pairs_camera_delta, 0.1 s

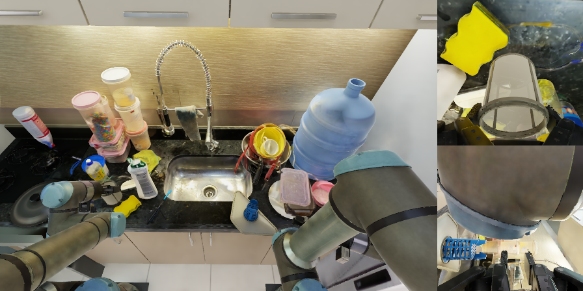R 288 271 750, -94 -28 19, 5 -66 -75, 24. L -491 192 921, -2 15 99, -100 1 -3, 78. Camera 928, 1 -68 -74

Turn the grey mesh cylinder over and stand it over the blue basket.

R: position x=+0 y=-4 z=+6 rotation rx=-2.5 ry=-0.2 rz=-1.4 grip=+40 | L: position x=+7 y=-20 z=-57 rotation rx=+0.5 ry=+0.4 rz=-0.7 grip=-40
